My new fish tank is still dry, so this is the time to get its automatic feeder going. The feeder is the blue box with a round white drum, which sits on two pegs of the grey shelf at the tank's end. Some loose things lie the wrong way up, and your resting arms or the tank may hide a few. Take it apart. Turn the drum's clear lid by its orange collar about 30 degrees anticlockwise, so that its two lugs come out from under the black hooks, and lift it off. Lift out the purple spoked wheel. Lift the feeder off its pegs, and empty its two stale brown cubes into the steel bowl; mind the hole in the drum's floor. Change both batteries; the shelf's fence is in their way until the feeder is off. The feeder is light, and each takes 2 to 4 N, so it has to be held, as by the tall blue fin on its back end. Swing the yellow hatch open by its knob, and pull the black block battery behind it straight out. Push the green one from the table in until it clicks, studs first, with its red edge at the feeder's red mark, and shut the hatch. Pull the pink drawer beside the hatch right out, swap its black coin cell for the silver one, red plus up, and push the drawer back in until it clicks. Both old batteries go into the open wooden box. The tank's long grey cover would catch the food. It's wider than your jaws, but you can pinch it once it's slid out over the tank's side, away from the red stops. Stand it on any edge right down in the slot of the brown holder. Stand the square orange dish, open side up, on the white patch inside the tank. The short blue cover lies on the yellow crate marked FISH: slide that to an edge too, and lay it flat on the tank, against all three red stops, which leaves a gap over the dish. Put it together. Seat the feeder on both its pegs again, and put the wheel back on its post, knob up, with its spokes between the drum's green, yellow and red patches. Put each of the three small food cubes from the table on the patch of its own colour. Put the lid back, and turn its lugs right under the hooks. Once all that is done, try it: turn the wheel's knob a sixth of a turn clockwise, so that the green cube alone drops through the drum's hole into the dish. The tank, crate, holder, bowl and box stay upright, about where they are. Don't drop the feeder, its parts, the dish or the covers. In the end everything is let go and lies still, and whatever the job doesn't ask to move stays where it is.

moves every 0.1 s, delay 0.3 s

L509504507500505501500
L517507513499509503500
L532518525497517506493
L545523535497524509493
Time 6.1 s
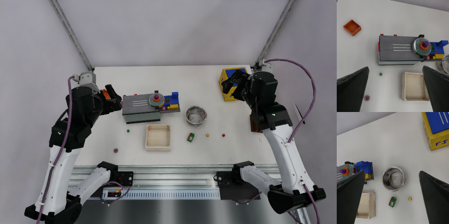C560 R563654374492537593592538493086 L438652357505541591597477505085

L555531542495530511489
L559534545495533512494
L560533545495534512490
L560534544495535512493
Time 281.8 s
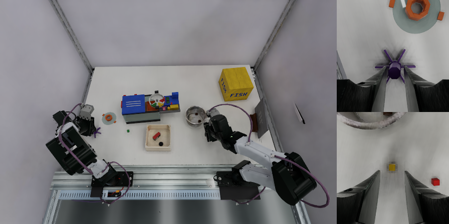C560 R549732355477573564595501532036 L391732362516574565596502474017

L500499500500500500483
hold
hold
hold
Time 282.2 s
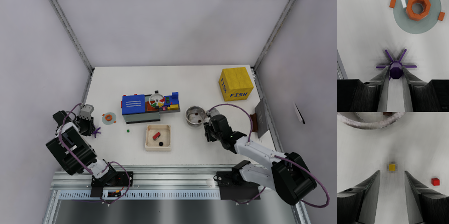C560 R549732355477573564595501532036 L391732362516574565596502474017

hold
L503491496499500499490
L506482493497500497490
L511469495497499498490
L513457500
L528448506
L541446508497499500490
L553445510496498499490
L555443510496497499490
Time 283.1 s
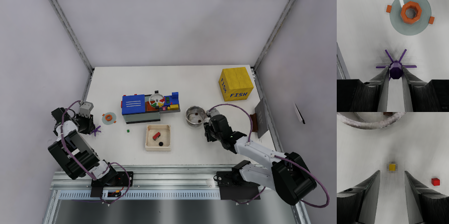C560 R549732355477573564595501532036 L394724362517574565596501473017

L553443510497495500490
L550442510497494500490
L551445512498494500490
L551448515499494500490
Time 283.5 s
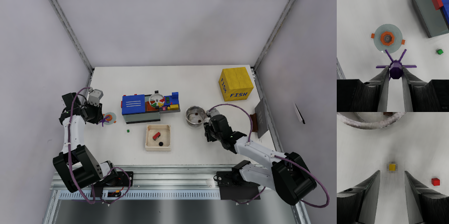C560 R549732355477573564595501532036 L413704369520574564594503467017

L556459519499494500490
L560469523498494500490
L564483526498495501490
L566489529499495501490
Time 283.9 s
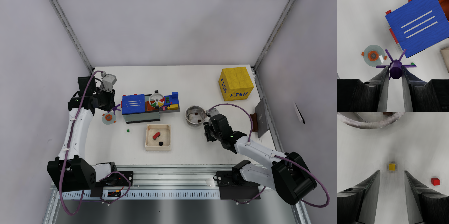C560 R549732355477573564595501532036 L431688375523572566593504464017

L566497530500495501490
L567501532501496501490
L562502531503496500490
L558499531505497499490
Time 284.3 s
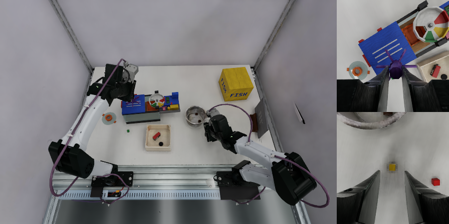C560 R549732355477573564595501532036 L456683382526574563592502460017

L541500527506496498490
L527501524507496498490
L511504518506496498490
L504505514506497499490
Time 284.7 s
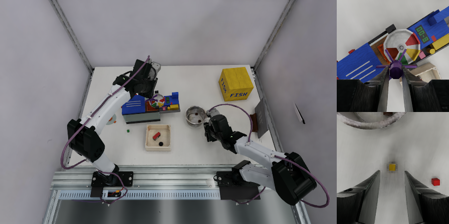C560 R549732355477573564595501532036 L477687389527576559590502457017

L501507510505497500490
L499511506503498501490
L498506506503498501490
L499501506503498500490
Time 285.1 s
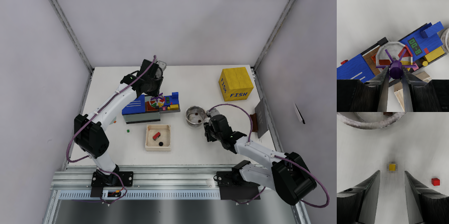C560 R549732355477573564595501532036 L482689392527575561591501458017

L500499506504498500490
L499499506503498500490
L499499506503498500490
L499498505503498501490
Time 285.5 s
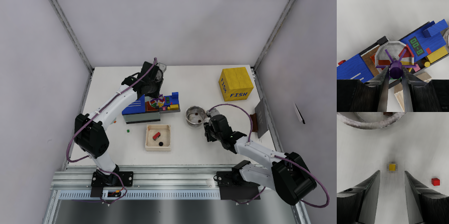C560 R549732355477573564595501532036 L482692392527575561591501458017

L499499505503498501490
L499500503
hold
hold
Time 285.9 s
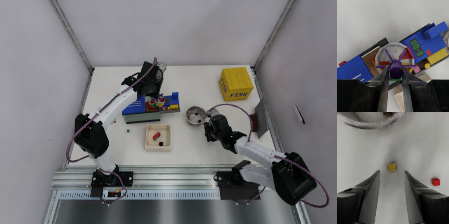C560 R549732355477573564595501532036 L482692393526574562591502459017

hold
hold
hold
L499503497496501501490
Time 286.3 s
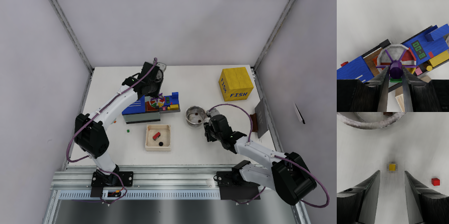C560 R549732355477573564595501532036 L481692393525573563592503460017

L498507495492501502490
L498510496488502504490
L499512498485502504490
L500509500486502503490
L499507499487502503490
L497506499490501502490
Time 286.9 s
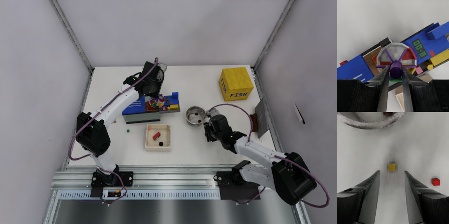C560 R549732355477573564595501532036 L482693393523576560592504460018

L496505500493500501490
L496506498494500500490
L496507497495501500490
L496506497495501500490
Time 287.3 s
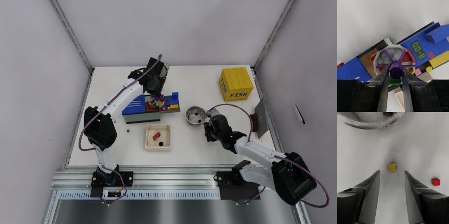C560 R549732355477573564595501532036 L483696395522582553591503459018

L496506497495501500490
L496506497495500500490
L496506497495500500490
L496506497495501500490
L496506497496500500490
L496506497496500501490
L497506497497500502490
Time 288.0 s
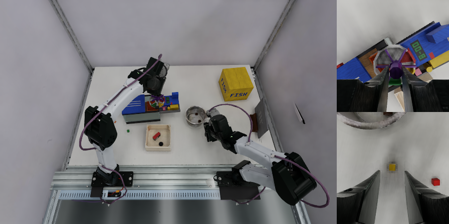C560 R549732355477573564595501532036 L483696395522582553591502459018

L497506497497500502490
L497506497498500502490
L497506497498500502490
L497506497
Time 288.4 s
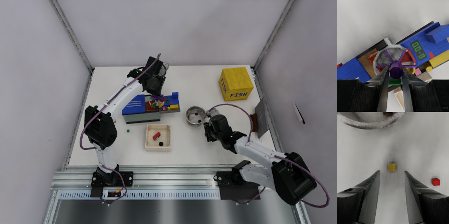C560 R549732355477573564595501532036 L483696395524582551591500458018

L497505497
L497505497
L497505497
L498505498
L498504498
L498504498
L498504498
L498504498
L499504498
L499504498
L499504498
L499504498
L499504498
L499500497
L498496497
L499493498
L499490498
L499489499500500500490
L500487499
L500487499
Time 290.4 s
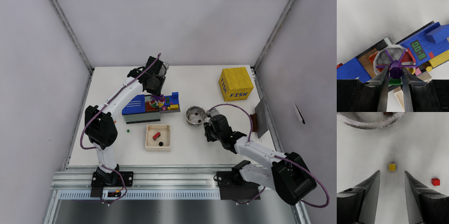C560 R549732355477573564595501532036 L483696395523583551591500458018

L500487499
L500487500
L500487500
L501487501503500498490
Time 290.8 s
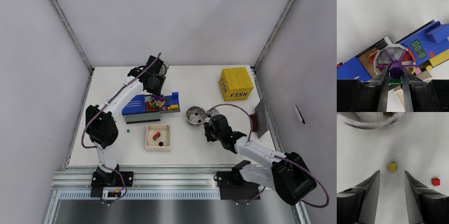C560 R549732355477573564595501532036 L483696395523584550591500458018

L504484507506500497490
L505484508506500496490
L505485507506500496490
L505485508506500496490
